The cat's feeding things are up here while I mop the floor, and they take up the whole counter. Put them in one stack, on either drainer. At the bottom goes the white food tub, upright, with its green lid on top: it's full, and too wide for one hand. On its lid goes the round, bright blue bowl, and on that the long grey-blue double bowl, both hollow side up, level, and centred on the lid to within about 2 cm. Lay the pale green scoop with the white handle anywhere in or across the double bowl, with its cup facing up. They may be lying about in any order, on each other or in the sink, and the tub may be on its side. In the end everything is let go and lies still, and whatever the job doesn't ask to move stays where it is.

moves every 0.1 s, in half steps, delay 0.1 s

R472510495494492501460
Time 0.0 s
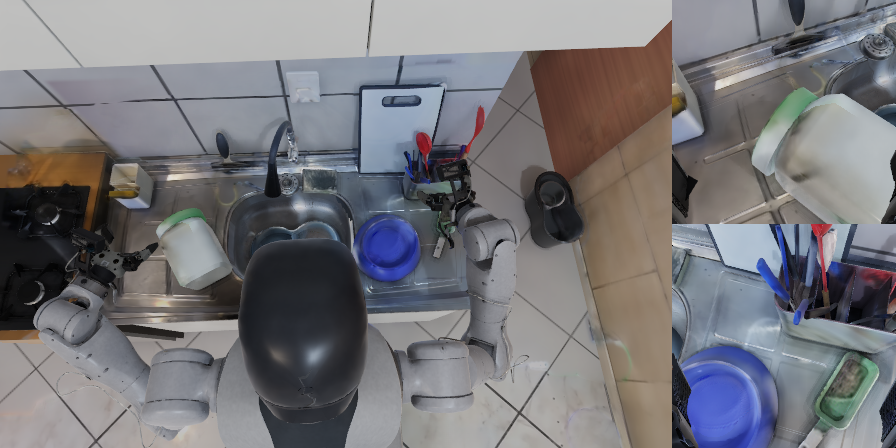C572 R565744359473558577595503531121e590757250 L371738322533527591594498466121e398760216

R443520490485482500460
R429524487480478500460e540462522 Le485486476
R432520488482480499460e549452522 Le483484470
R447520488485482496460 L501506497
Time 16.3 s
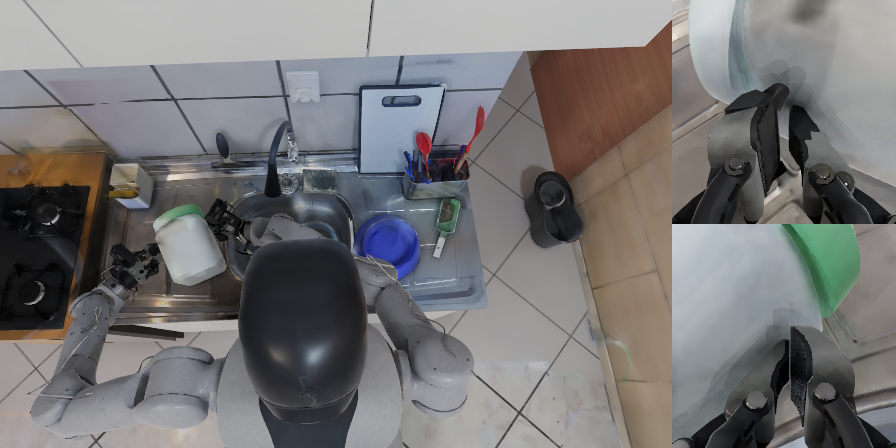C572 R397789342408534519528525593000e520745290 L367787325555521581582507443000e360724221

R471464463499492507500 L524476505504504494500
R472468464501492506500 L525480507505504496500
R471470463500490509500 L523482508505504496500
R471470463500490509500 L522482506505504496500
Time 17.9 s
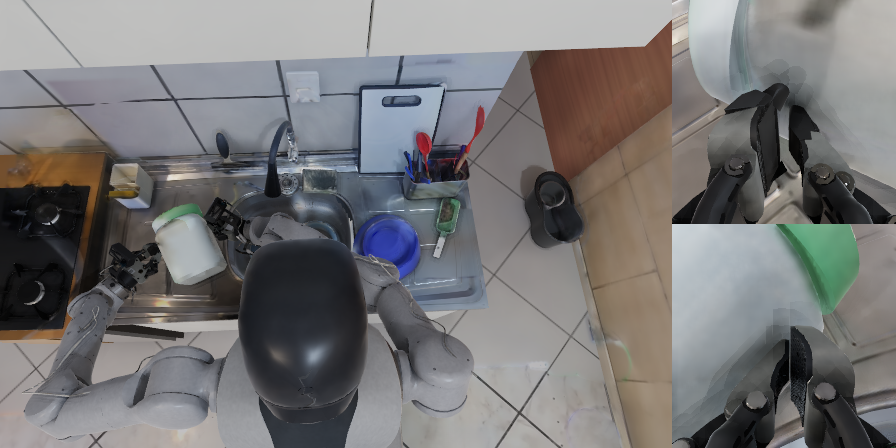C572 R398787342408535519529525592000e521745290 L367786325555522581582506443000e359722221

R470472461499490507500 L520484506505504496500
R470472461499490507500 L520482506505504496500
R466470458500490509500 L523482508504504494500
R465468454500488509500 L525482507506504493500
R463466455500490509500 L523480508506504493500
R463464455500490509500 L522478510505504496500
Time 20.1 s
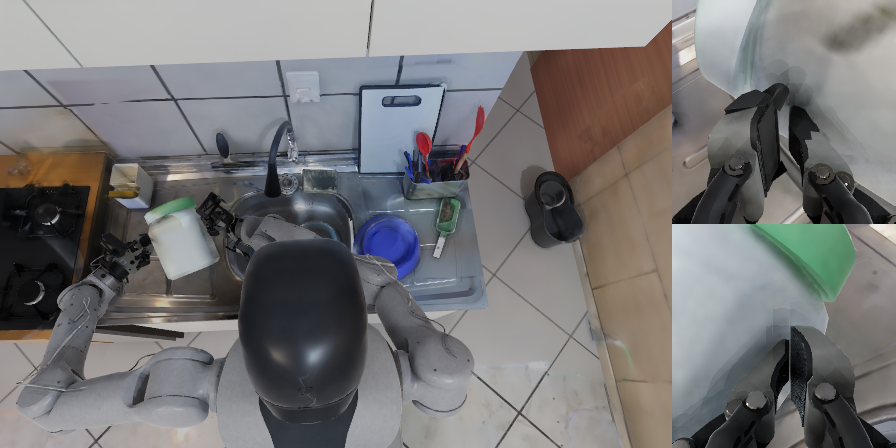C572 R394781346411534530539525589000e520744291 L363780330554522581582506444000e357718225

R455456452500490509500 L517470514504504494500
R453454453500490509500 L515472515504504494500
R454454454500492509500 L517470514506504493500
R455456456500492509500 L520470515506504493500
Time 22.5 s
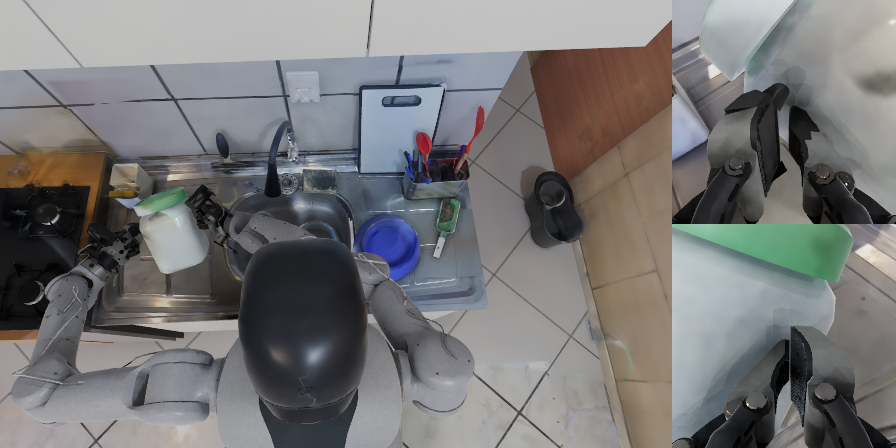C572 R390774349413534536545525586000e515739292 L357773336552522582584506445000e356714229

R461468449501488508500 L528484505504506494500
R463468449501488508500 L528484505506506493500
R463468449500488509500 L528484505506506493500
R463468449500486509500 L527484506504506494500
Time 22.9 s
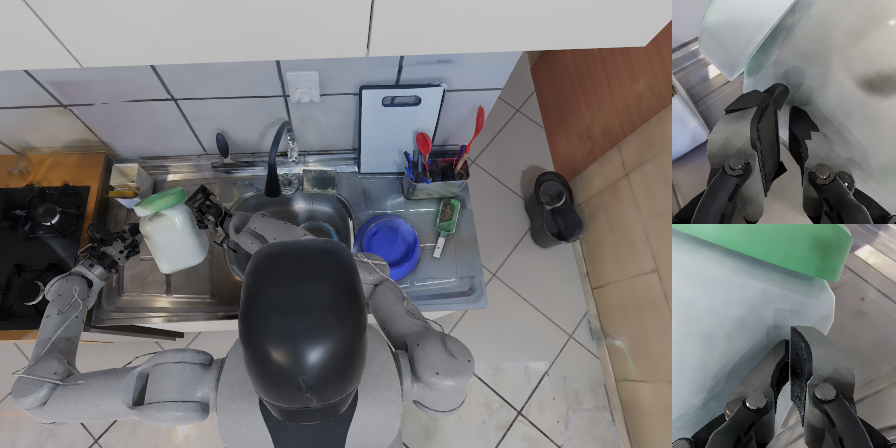C572 R390774349413534536545524586000e515739292 L357773336552522582583506445000e356714229

R463468449500486509500 L527484506504506494500
R463468449500486509500 L528484505504506494500
R463468449500486509500 L528482505504504494500
R463468449500486509500 L528482505504504494500
R463470449500488509500 L528484505504506494500
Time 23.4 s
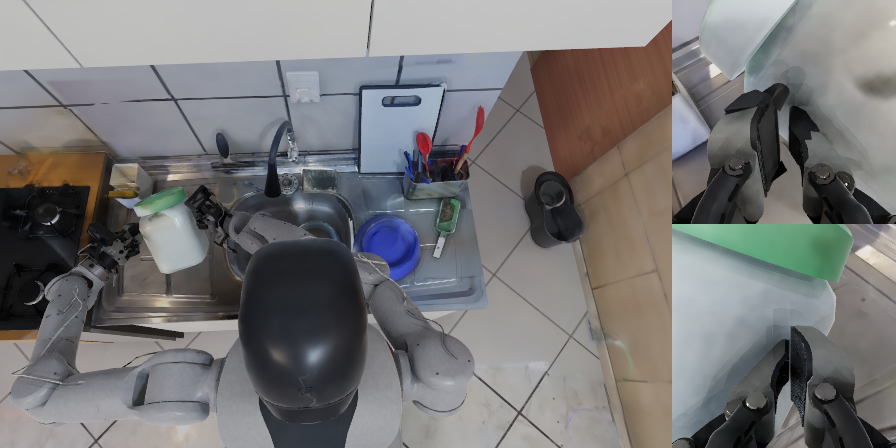C572 R390774349413534536545524586000e515739292 L357773336552522582584506446000e356714229

R463470450499488507500 L528484505506506493500
R463470450499488507500 L528482505505506491500
R463468449500486509500 L528484505505506491500
R463468449500486509500 L528484505504506494500
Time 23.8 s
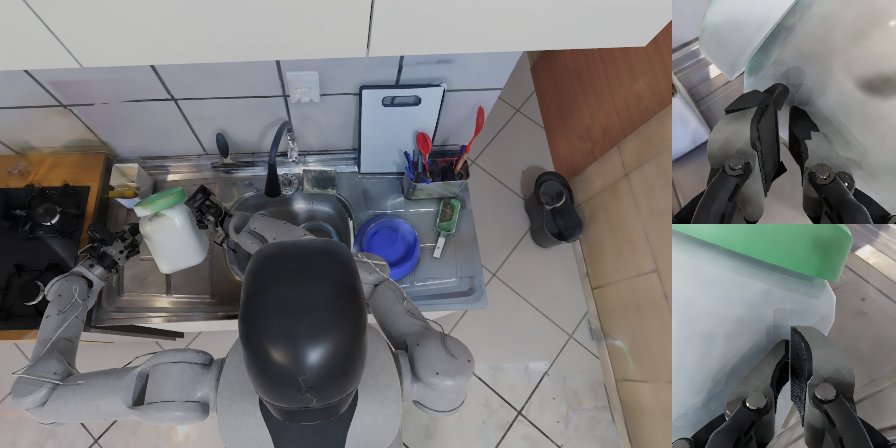C572 R390774349413534536545525586000e515739292 L357773336552522582584506445000e356714229

R463468449500486509500 L528484505504506494500
R463470449500488509500 L528484505504506494500
R463470450500488509500 L528484505504506494500
R463470450500488509500 L528484505504506494500
R461468451499488507500 L527480508506506493500
R460466454501488506500 L526478509506506493500
R459464455501488506500 L524476509505506491500
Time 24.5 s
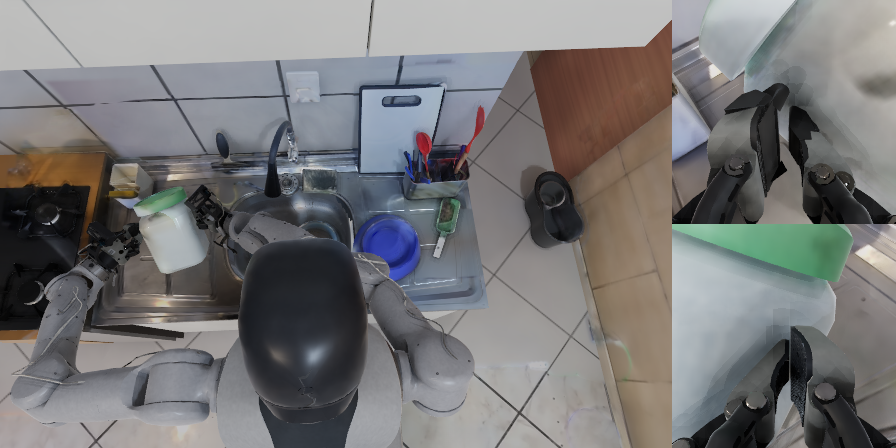C572 R390774349413534536545525586000e514739292 L357773336552522582583506445000e356714229

R457462456500488509500 L522474510503506492500
R456462454500488509500 L521476508504504494500
R457462451500486509500 L520476506504504494500
R463466450501486506500 L523480503504506494500
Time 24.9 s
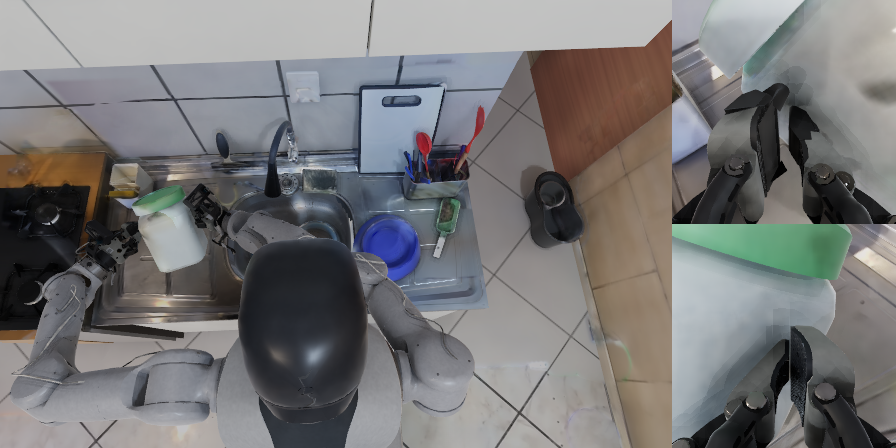C572 R389773350413534536545525586000e513738292 L356772337552522582584505445000e356714230

R465468450501488506500 L526482500504506494500
R469470448499488507500 L527484497504506494500
R471472449499488507500 L527484497505504496500
R500500500500500500500 L500500500500500500500
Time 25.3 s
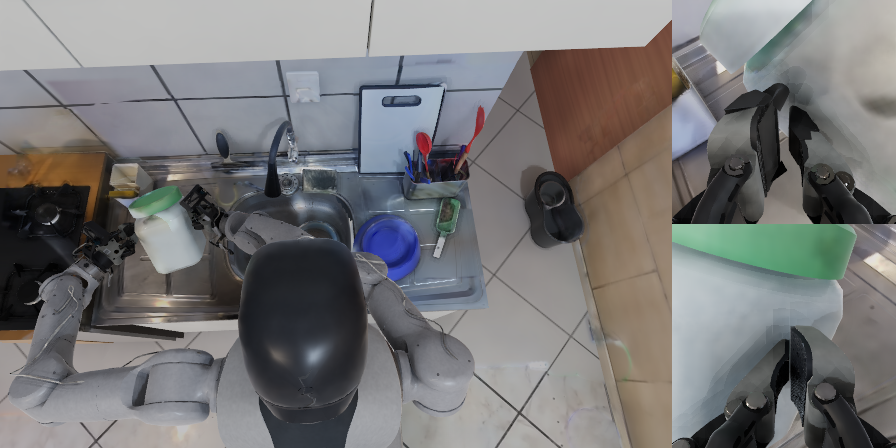C572 R387771347412534534543525587000e513738292 L354772336551524583584506446000e356713230

R500500500 L500500500500500500500
R492490486 L490500513
R492492486 L498498510
R496500491 L499496507e501502502
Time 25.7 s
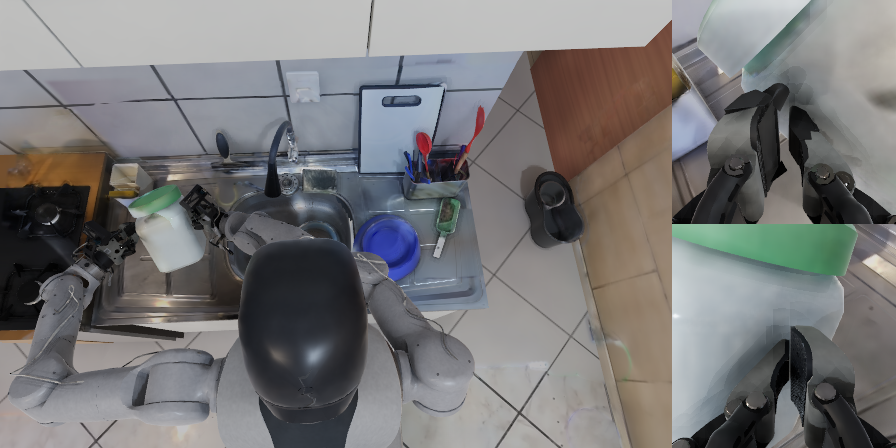C572 R388770348413533535544525586000e514738292 L355772337551523583584506446000e356713230

R496500491
R494500492
R493500490
R497500493
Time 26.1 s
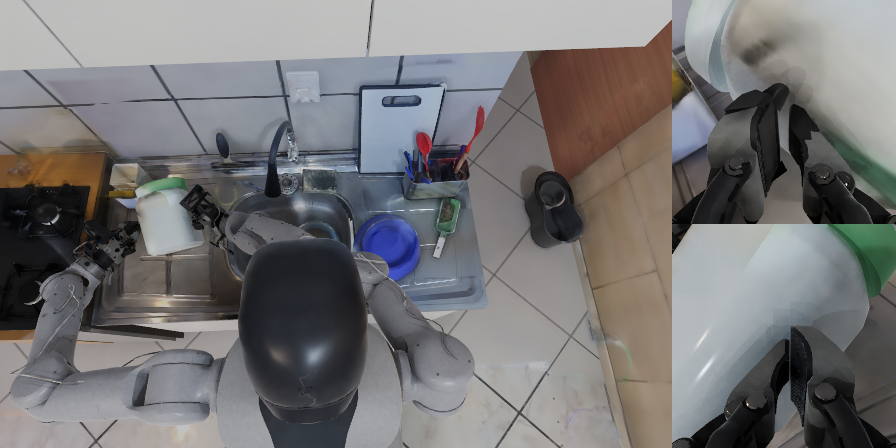C572 R387770347412533535544525586000e514738292 L354772337551523583584507446000e356713230

hold
R503504501
R501504502
hold
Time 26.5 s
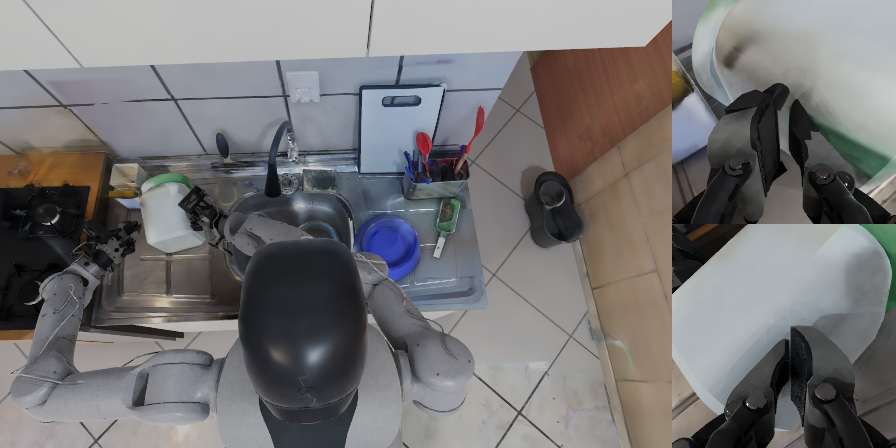C572 R387770347412533534543525587000e514738292 L354772337551523583584507446000e356713230

hold
hold
hold
R514514496500498500500 L499508492
R526530495 L497516484
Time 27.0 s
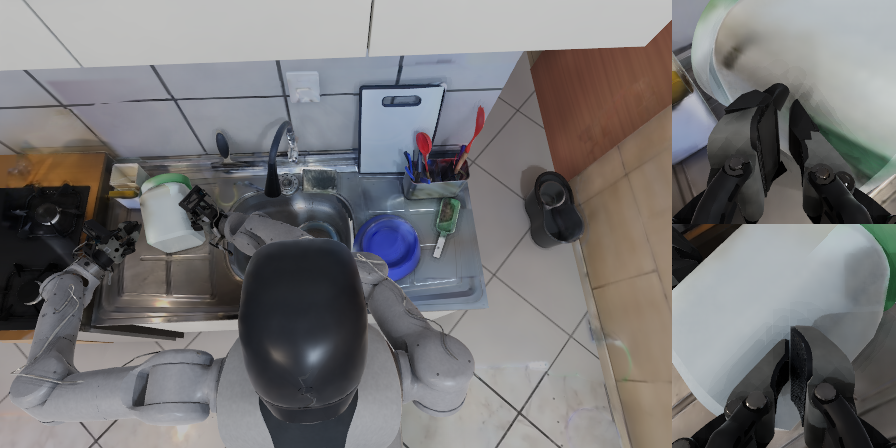C572 R387771346412533534543525587000e514739292 L354772337551523583584507446000e356714230

R528550494 L499536478
R518560490 L502546480
R503550488 L505542487
R498538490 L507530497
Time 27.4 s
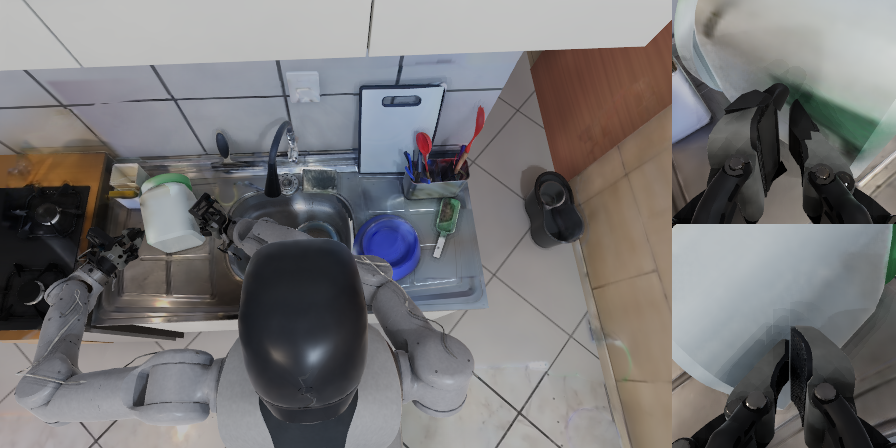C572 R391780345412533534543525587000e517742291 L355778334551523583584507446000e356716229

R486512488 L512514502
R484502487501498502500 L514506503
R484492487502496504500 L516502502499502498500
R483490481499494503500 L518500501
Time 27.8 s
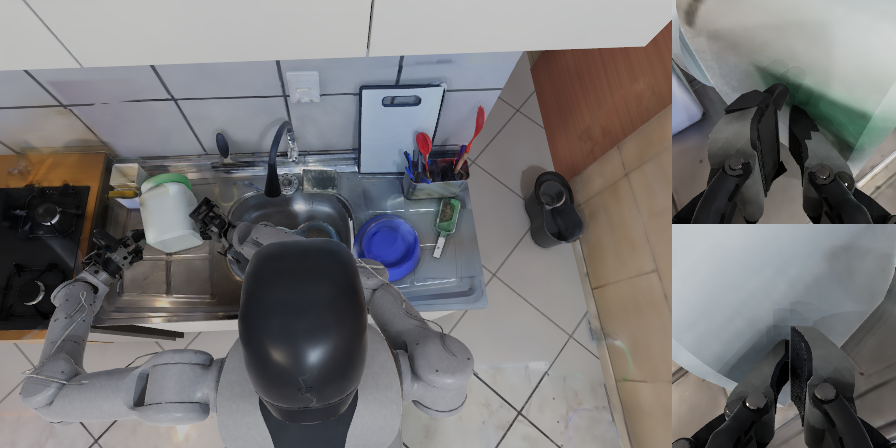C572 R390783344412533534543525587000e515743289 L356780334550523583584507447000e357718229

R481486476499494503500 L520500500
R477482473500492504500 L522500499500504496500
R478482470500492504500 L524500496500506496500
R481482467500492504500 L528500494499506494500
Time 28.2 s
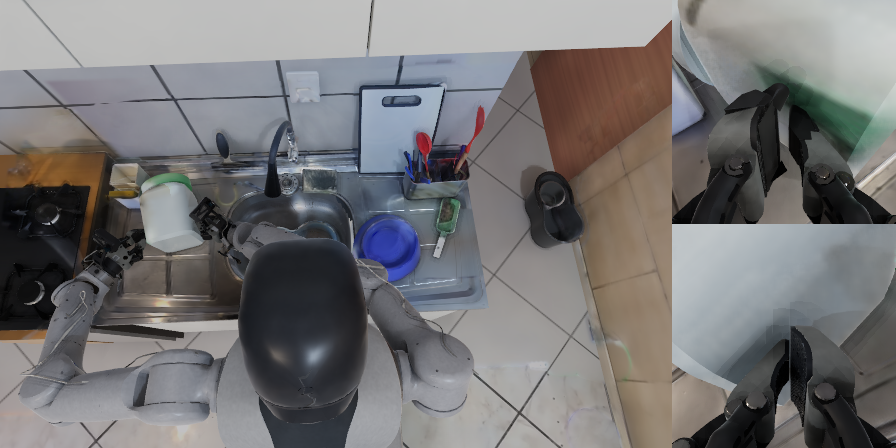C572 R390783344412533534543525587000e515743289 L356780334550523583585507447000e357718229

R487482464500492504500 L533500490499506494500e496484502
R490482461500494504500 L536500487500504496500e494480501
R493482459500494504500 L539500485500506496500
R496482456500492504500 L540500483500506496500
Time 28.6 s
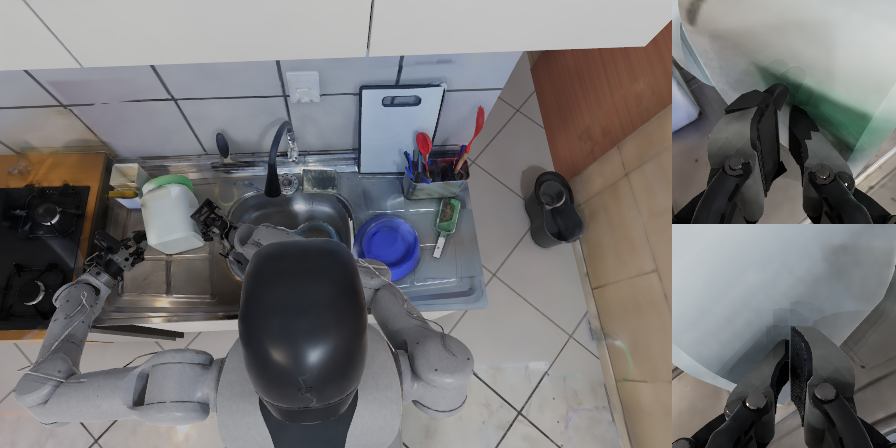C572 R391783342412534534543525587000e517744289 L358780332550523584585507447000e356715229

R498482455502492506500 L540500483500506496500
R498484455502492506500 L541500480498506496500
R498484455500492504500 L541500480498504496500
R499484457500492504500 L543498479499504494500
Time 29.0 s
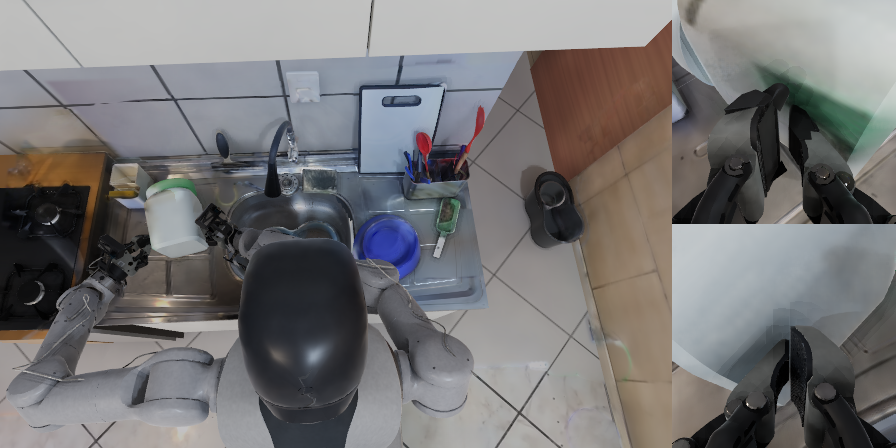C572 R395783339412533534543525587000e523747289 L361781329550523583585507447000e355711228

R501484456500494504500 L543498479499506494500
R500484454500494504500 L541500480500506496500
R499484452500492504500 L540498481500504496500
R500484454500492504500 L541498480499504494500
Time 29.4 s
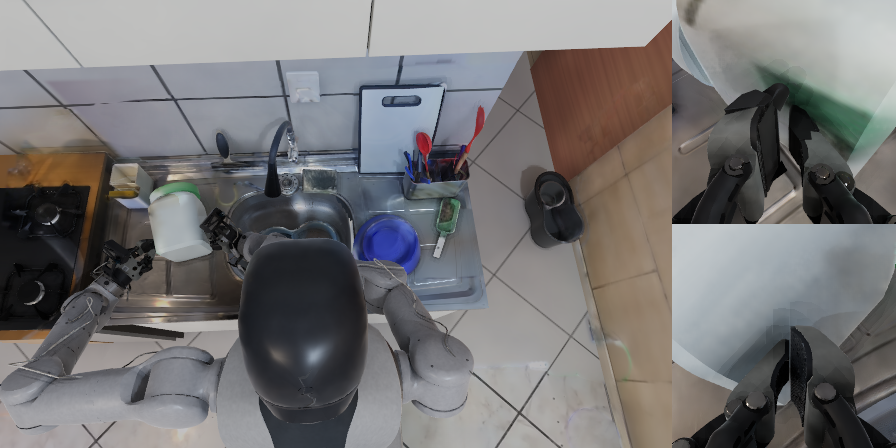C572 R398783336412534534543525587000e528749290 L365781326550523584585507447000e354706228

R501484456502492504500 L543498479499506494500
R501484456502492504500 L541498480500506496500
R501484456500492504500 L541498480500506496500
R499484457500494504500 L540498481500504496500
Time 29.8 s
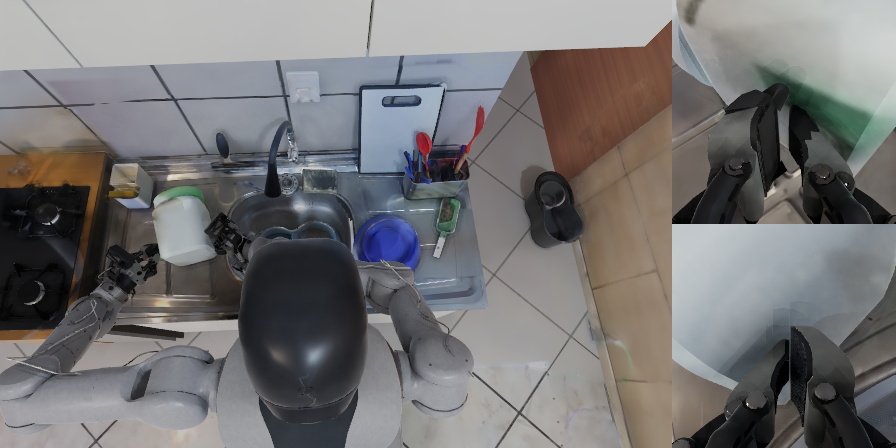C572 R402783332412534533543525587000e532751289 L368781323550523583585507447000e354703229

R492484462500494504500 L533498486498504496500
R490484463500492504500 L531498486498506496500
R490484463500492504500 L532496488500506496500
R492484462500492504500 L532496488499504494500
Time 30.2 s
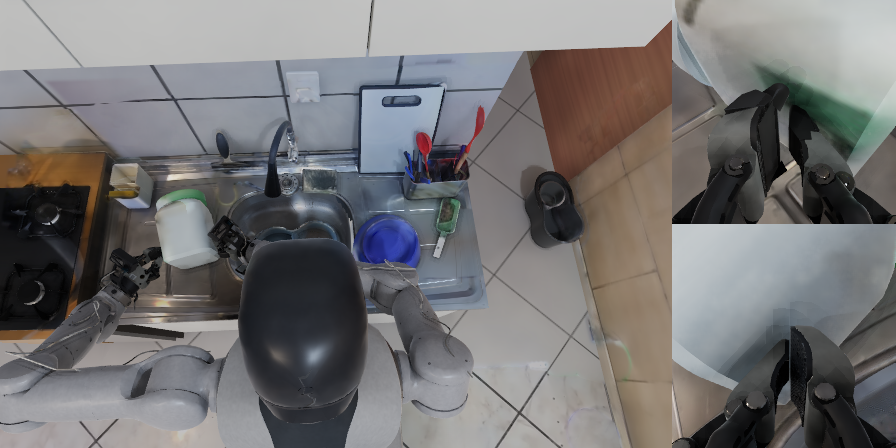C572 R404783330412534534543525587000e535752289 L370781320550523583584507447000e354700230

R489484465500492504500 L528496490499504494500
R489484465500494504500 L528498490500504496500
R489484465500494504500 L530498489
R488484466500492504500 L526496491500504496500
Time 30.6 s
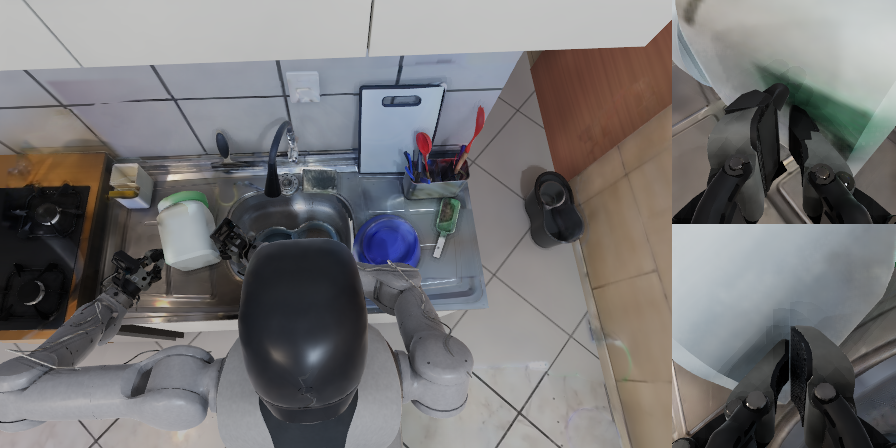C572 R405783329412534534543525587000e537752289 L372781319550523584585507447000e353698231

R485484470502492504500 L525496493500506496500
R483484470502492504500 L523498497500504496500
R484484472500492504500 L523498497500504496500
R484484472500492504500 L523496497500504496500
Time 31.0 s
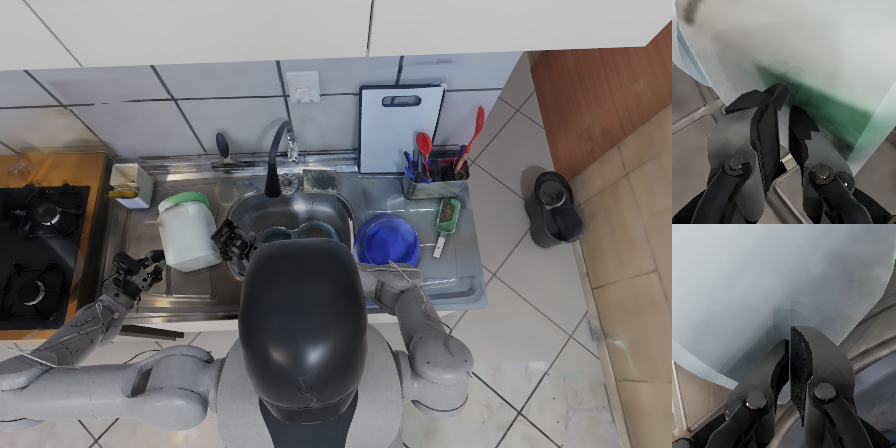C572 R406784328412534534543525587000e538753289 L373781319550523583585507447000e353698231

R484484472500494504500 L523496497500504496500
R481484471500494504500 L521498498500504496500
R481484471501492506500 L521498498500504496500
R481482471501492506500 L521498498500506496500
R481484471500492504500 L521498498498506496500
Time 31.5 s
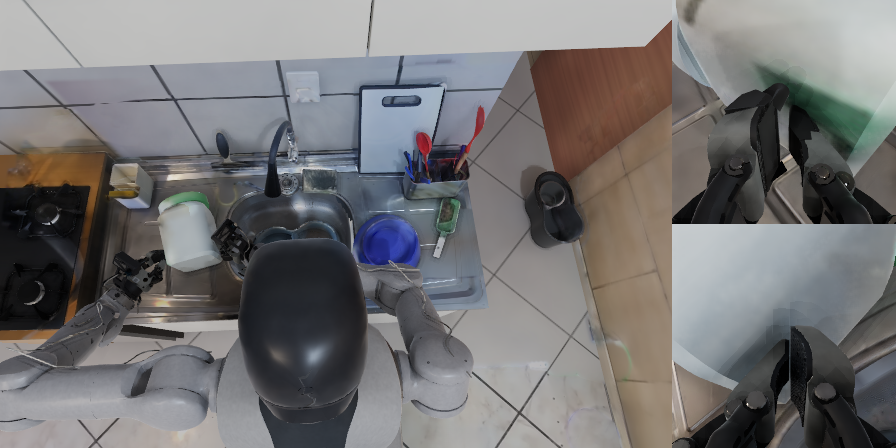C572 R406784328412534534543525587000e538753289 L373781319550523584585507447000e353698231

R481484471500492504500 L521498498
R481484471500492504500 L521498498
R481484471500492504500 L521498498
R481484471500492504500 L521498498
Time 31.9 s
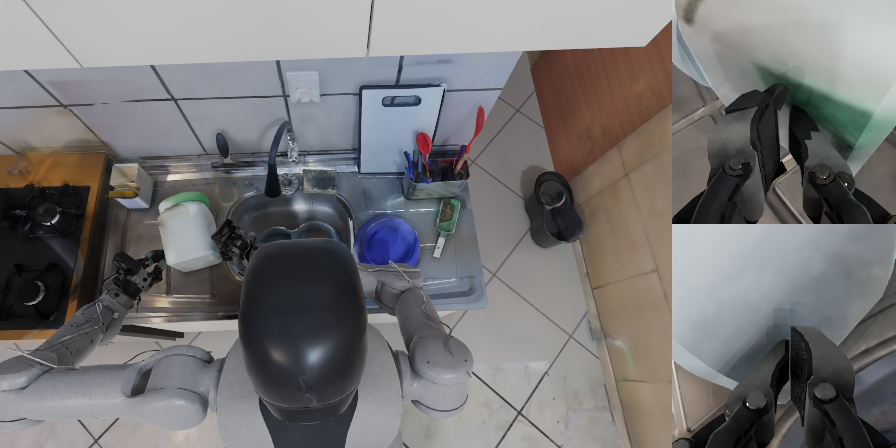C572 R406784328412534534543525587000e538753289 L373781319550523583584507447000e353698231

R482484473500492504500 L521498498
R481484471500492504500 L521498498
R481484471500492504500 L521498498
R481484471500492504500 L521498498
R481484471500492504500 L521498498
R487488480502494504500 L514496496
R494492487501498502500 L507496497497504499500
R502496495 L498498494498502501500
R509498507500500500500 L491500493
R509504526 L482508508
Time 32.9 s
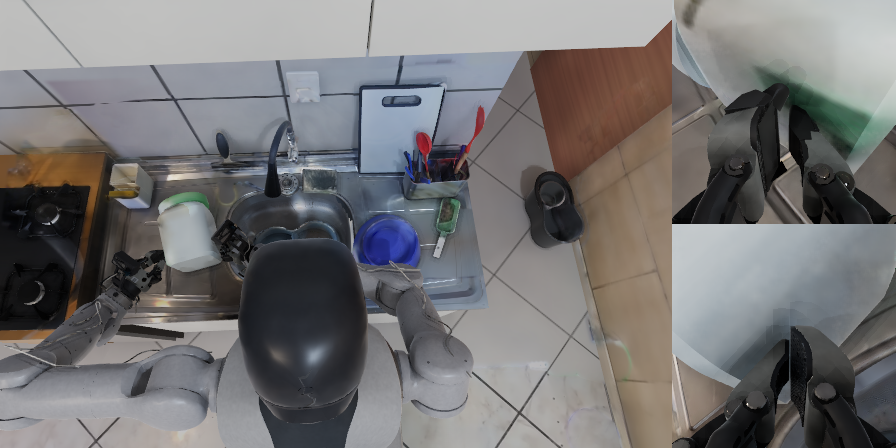C572 R406783328412533533542525587000e538753289 L372780318551524582584507446000e354698232

R506506543 L474514520
R497508563 L472514545
R485508572 L472516560
R488506558 L477508552
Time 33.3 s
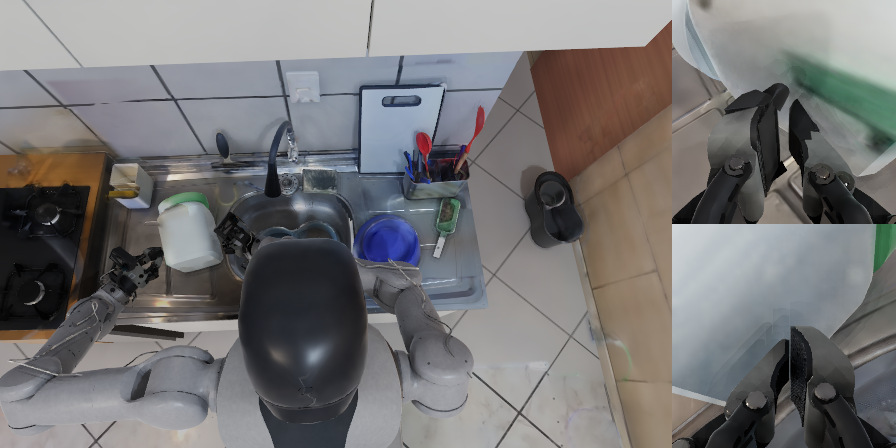C572 R406786335412534533542526587000e536751290 L368784322553525581583505445000e354706228

R483506555 L479506557
R476508556 L482512560
R482504549 L487506549
R482500534 L493504538
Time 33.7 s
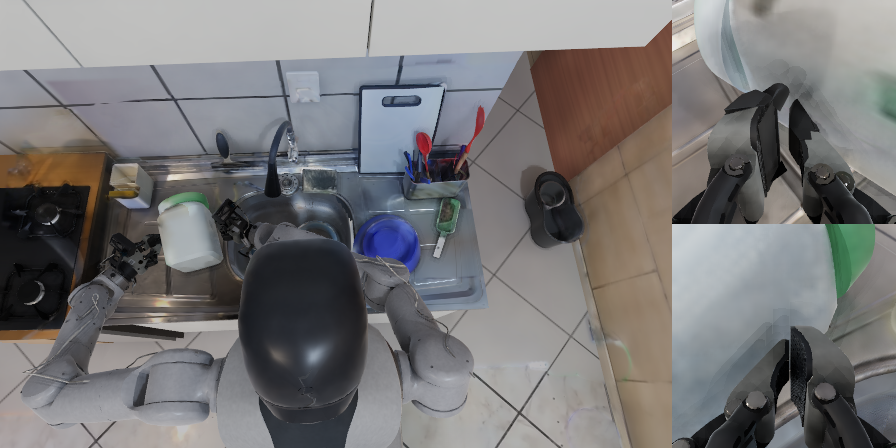C572 R403789346412534533542525587000e527748291 L365786333552524582583506445000e358720228

R478502529 L499510533
R479498518 L508506523
R480492504 L512502512
R484488494502498504500 L512502503
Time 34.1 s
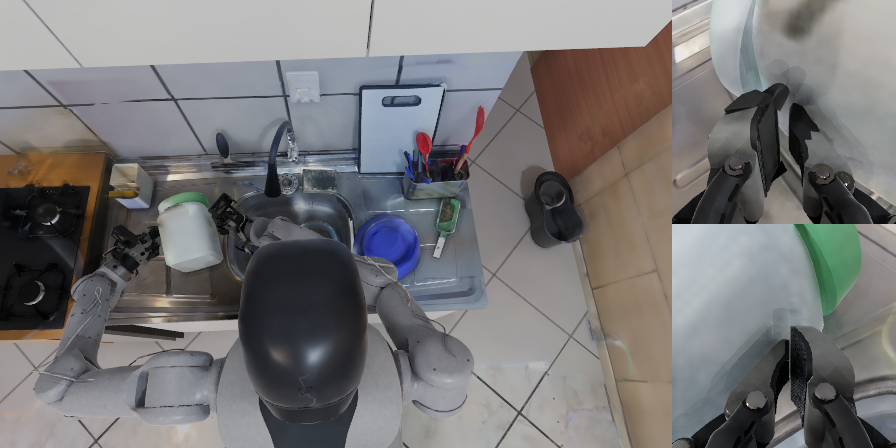C572 R399790350412534533543525587000e520745290 L365787339551524582584507446000e359724231

R485488491 L515500500
R484484487502496504500 L517500499498504496500
R482482484502496504500 L517498499500504496500
R482480484500494504500 L516496502
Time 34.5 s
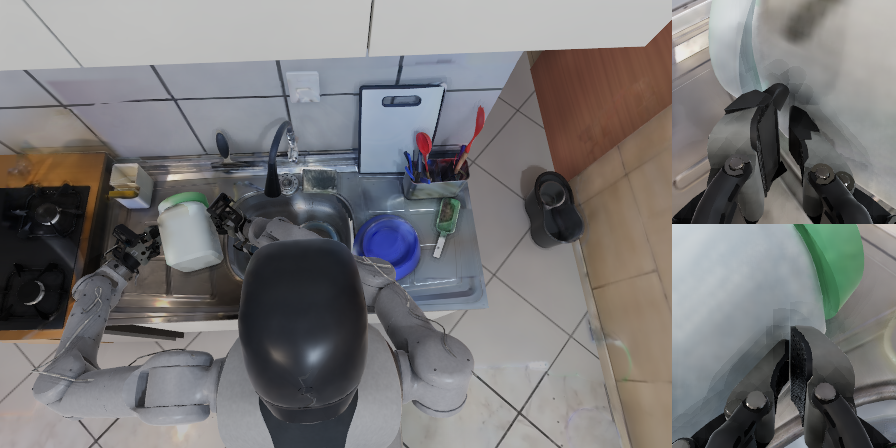C572 R399790350412534534543525587000e519744290 L365787339551524583584507446000e359724231

R479476483501494506500 L517494504
R479472483501494506500 L517490504
R479468483502494506500 L517484504503504497500
R479466483502494506500 L516482502505504496500
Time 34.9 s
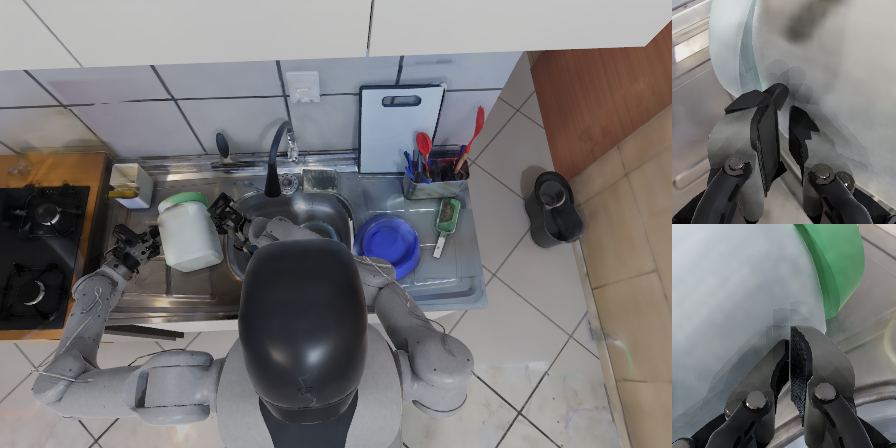C572 R399789350412534534543525587000e519744290 L365787339551525583584506446000e359724231

R479464483502496506500 L515480504505502496500
R480468485501496506500 L515484504
R480472485501494506500 L517488504
R480476485501494506500 L517490504
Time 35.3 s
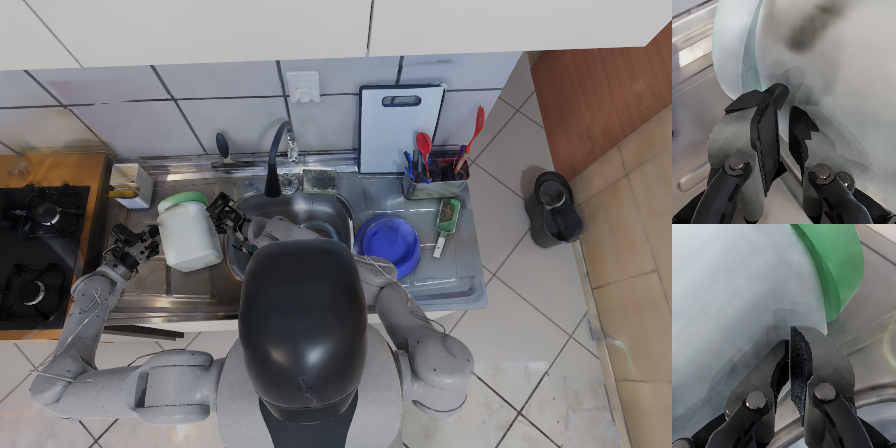C572 R399788350412533534543525587000e520744291 L365785339551524583584507447000e359723230

R480476485502494506500 L517492504
R480476485502496506500 L516492502
R480476485502496506500 L516492502
R479476483502496506500 L517492504
R481478482500494504500 L517492504
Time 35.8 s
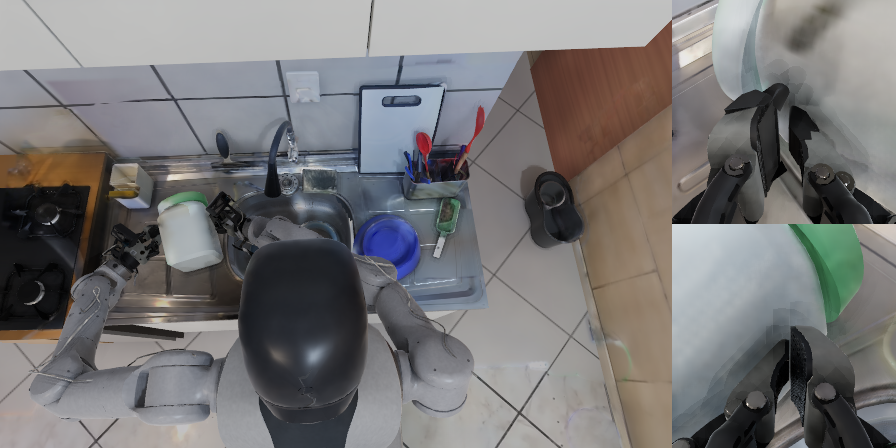C572 R399788350412533534543525587000e520744291 L365785339551523583584507447000e359723230

R481478482500494504500 L517492504
R477476477501494506500 L519492503500504496500
R473472473501492506500 L523492503500506496500
R469470470501492508500 L525490502502506495500
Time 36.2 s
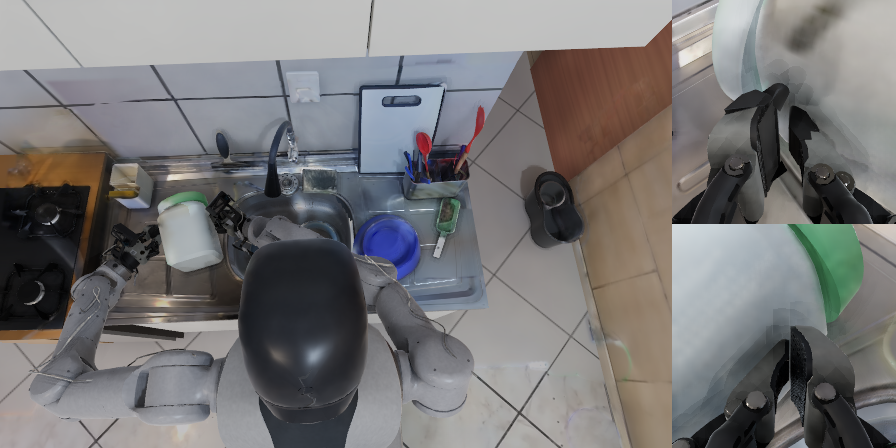C572 R399788350412533534543525587000e520744291 L365785339551524583584507447000e359723230

R468468466501490508500 L529488503504506494500
R465464465501490508500 L529486503504506494500
R465462465501490508500 L530484504504506494500
R466458467501490508500 L528482505504506494500
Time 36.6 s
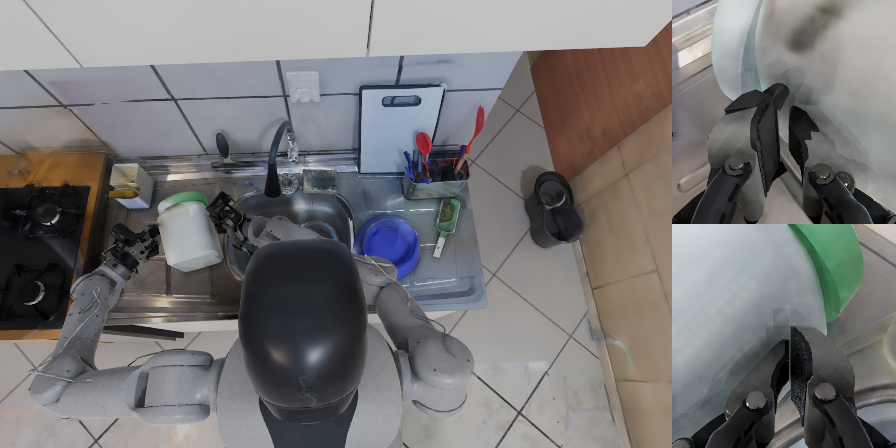C572 R399788350412533534543526587000e520744291 L365785339551524583584507446000e358722230

R468456466501490508500 L528478505504504494500
R469452468502490510500 L528474503504504494500
R469450468502492510500 L528474503502506495500
R469448470501492508500 L528474503502506495500
